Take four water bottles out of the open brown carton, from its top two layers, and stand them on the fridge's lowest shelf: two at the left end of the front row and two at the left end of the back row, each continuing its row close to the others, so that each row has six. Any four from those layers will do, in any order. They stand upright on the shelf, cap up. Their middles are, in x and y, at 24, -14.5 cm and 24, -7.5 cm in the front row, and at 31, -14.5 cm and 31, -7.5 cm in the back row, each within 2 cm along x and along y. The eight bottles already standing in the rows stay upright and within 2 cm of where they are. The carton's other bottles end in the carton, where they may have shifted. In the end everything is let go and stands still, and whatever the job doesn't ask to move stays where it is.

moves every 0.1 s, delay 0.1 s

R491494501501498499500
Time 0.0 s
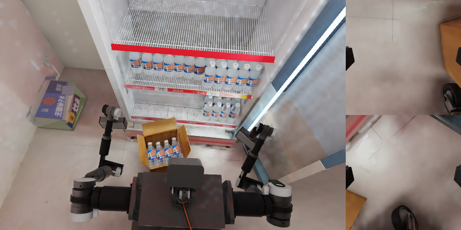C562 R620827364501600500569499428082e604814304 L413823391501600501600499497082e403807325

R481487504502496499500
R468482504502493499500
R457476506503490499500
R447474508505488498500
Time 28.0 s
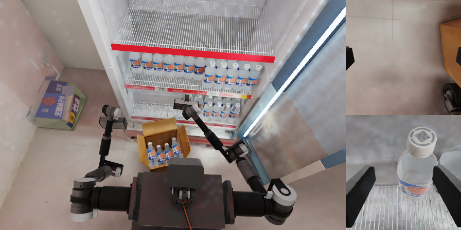C562 R525799439506564576599504489046e586791336 L413823391501600501600499497082e403808325

R457496449489490507536
R456498450489490506536
R456501451489490506509
R456503451489489506500
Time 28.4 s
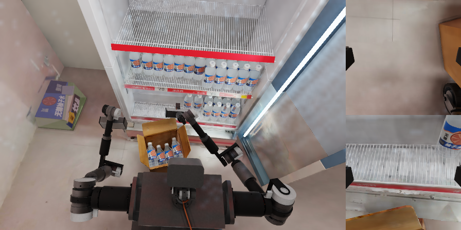C562 R506798418488576564599514502082e578792332 L413823391501600501600499497082e403808325

R457509451488489505500e487499494
R457514451488489505500e490499495
R462526456490490503500
R466535460491491503500
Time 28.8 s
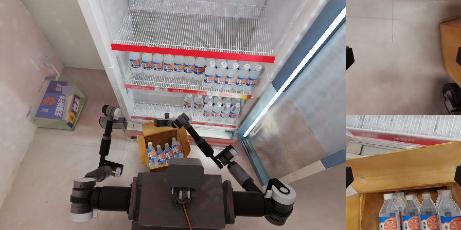C562 R487803398472584547596524515082e572793328 L413823391501600501600499497082e403808325

R475549468492493502500
R482557477494495501500e512515489
R489563485496497500500e518515492
R496565493498498500500
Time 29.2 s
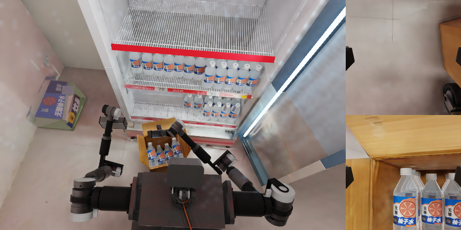C562 R474824385464586535593530522082e571798320 L413823391501600501600499497082e403808325

R499560495
R501556496
R501541497
R501528498e507502501
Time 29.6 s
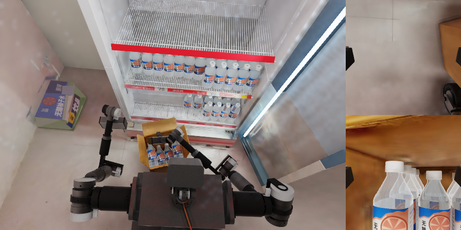C562 R473849384463587533593530523082e575804315 L413823391501600501600499497082e403808325

R500514499e505500505
R501503501
R500500500
hold
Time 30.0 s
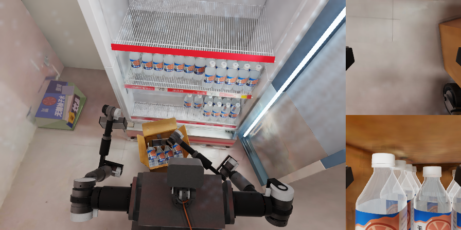C562 R474855383464587533593530523082e577805315 L413823391501600501600499497082e403808325

hold
R495508504500500501500
R490517508500500502500
R489524504500500503500
R488527500499500503500
R492521498e499499502
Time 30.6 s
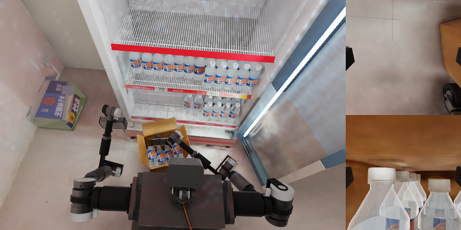C562 R470862387461585534592533522082e576804314 L413823391501600501600499497082e403808325

R495514497499500501500e502499503
R497511500
R499511499500500501500
R499506499500499501460
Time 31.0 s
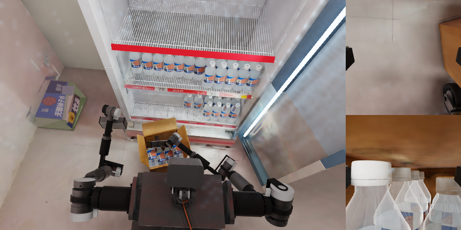C562 R468869386459585533591535522082e575804314 L413823391501600501600499497082e403808325

R500502500500499500460
R500501500500500500466
R500500500500500500479
R500500500500500500493
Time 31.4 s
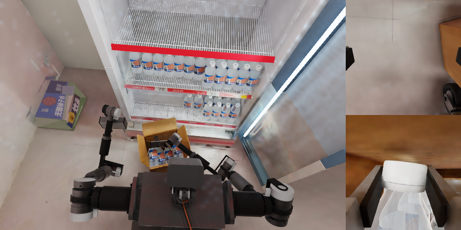C562 R466869385458585532590537523028e575804314 L413823391501600501600499497082e403808325

hold
hold
R503492500500500499495
R506483500499499498507
R511470499495497495500
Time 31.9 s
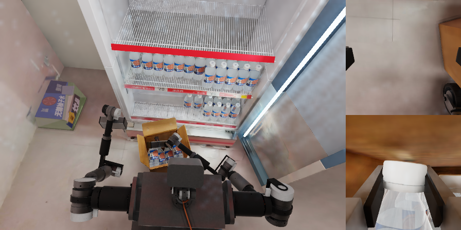C562 R468868384460586531591535522026e575804315 L413823391501600501600499497082e403808325

R514459500492497493500
R514454501489495491500
R515454500485494488500
R508458501492497490500
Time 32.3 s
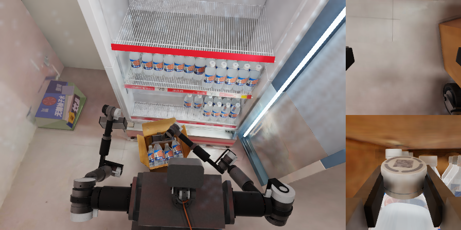C562 R476853383470595514594526522026e573797324 L413823391501600501600499497082e403808325

R503464501500499493500
R501473500507501497500e503494508
R501480501514503500500e513507502
R503482500520503501500
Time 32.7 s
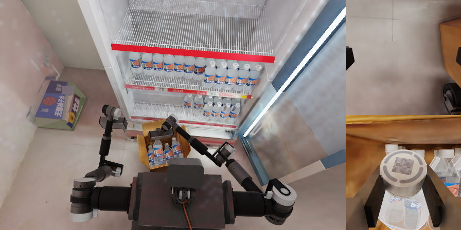C562 R477838383479596517596517523025e570789331 L413823391501600501600499497082e403808325

R503480499523503503500
R504478499521502502500
R504475499518502501500
R505464502514501501500e501503497
